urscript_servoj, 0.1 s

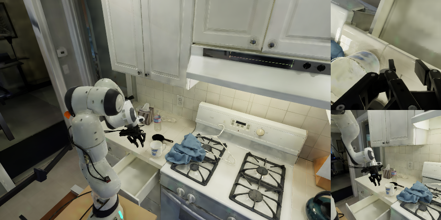R joints -20 0 38 -144 -24 136 20, 426 89 111, 0 -28 -96, -30 91 -27, 32. Camera -342 -504 980, 76 39 -52, 46 -89 0
servoj([-0.3487, -0.0005, 0.6630, -2.5115, -0.4157, 2.3731, 0.3472])
rq_move(157)

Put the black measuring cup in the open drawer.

servoj([-0.3618, 0.1171, 0.6333, -2.3724, -0.4740, 2.3669, 0.1788])
rq_move(158)
